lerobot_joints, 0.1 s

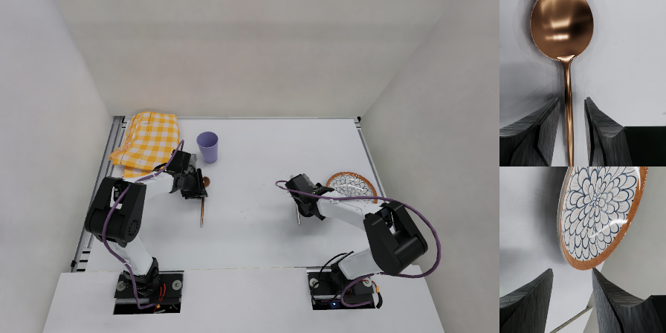R joints 30 81 38 -32 48 -11, 247 -312 70, 51 -55 -66, 35 -57 75, 36. L joints -15 97 49 -11 13 -24, 327 165 22, 42 -34 -84, 1 -93 38, 26. Camera -192 15 950, 57 -3 -82, -2 -100 2
{"right_j1.pos": 30.1, "right_j2.pos": 80.5, "right_j3.pos": 37.6, "right_j4.pos": -32.4, "right_j5.pos": 48.2, "right_j6.pos": -11.3, "right_grip.pos": 38, "left_j1.pos": -14.7, "left_j2.pos": 96.9, "left_j3.pos": 48.7, "left_j4.pos": -11.3, "left_j5.pos": 12.9, "left_j6.pos": -23.9, "left_grip.pos": 27}

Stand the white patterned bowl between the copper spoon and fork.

{"right_j1.pos": 30.1, "right_j2.pos": 80.5, "right_j3.pos": 37.6, "right_j4.pos": -32.4, "right_j5.pos": 48.2, "right_j6.pos": -11.3, "right_grip.pos": 37, "left_j1.pos": -14.9, "left_j2.pos": 96.5, "left_j3.pos": 49.2, "left_j4.pos": -12.5, "left_j5.pos": 12.6, "left_j6.pos": -23.9, "left_grip.pos": 27}
